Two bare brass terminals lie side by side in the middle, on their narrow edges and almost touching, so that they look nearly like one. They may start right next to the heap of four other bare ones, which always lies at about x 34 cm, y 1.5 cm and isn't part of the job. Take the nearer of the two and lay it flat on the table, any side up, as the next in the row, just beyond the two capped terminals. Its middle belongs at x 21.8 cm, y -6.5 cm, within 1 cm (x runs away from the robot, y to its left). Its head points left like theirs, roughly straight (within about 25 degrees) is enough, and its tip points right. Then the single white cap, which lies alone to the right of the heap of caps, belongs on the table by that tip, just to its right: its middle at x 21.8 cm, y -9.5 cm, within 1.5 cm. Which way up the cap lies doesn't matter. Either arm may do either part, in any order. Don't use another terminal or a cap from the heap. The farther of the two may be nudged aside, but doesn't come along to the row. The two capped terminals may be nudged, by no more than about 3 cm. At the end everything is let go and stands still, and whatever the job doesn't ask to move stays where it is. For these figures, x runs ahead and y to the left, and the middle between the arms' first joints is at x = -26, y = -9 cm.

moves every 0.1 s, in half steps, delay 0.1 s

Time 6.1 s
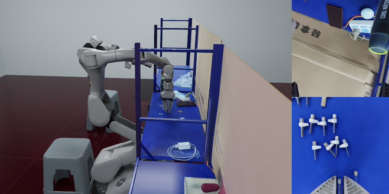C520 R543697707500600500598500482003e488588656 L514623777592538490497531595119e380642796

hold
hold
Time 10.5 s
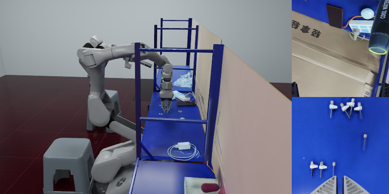C520 R540691691499600499600501498010e489576638 L514623777592538490497531595119e380642796

R584486403501456498508
R578496409503452499500
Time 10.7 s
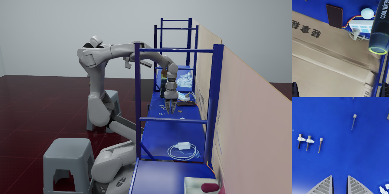C520 R548689681499600499599501513019e488575633 L514623777592538490497531595119e380642796

R561504427503454499500
R547510441502456501500
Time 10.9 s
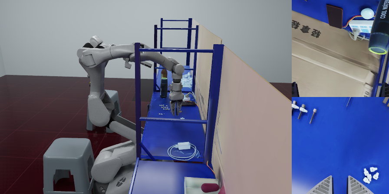C520 R557689670500600499594500534020e488578629 L514623777592538490497531595119e380642796

R529508463502464501500
R519508476502470501500
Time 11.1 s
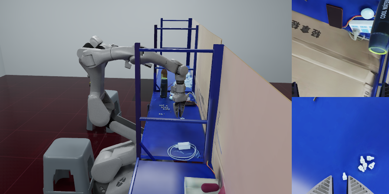C520 R560690667500600499590500544020e487580628 L514623777592538490497531595119e380642796

R507504490500484500500
R502502496
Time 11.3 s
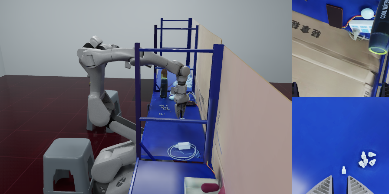C520 R562690664500600500585500552020e487582628 L514623777592538490497531595119e380642796

hold
R504498500
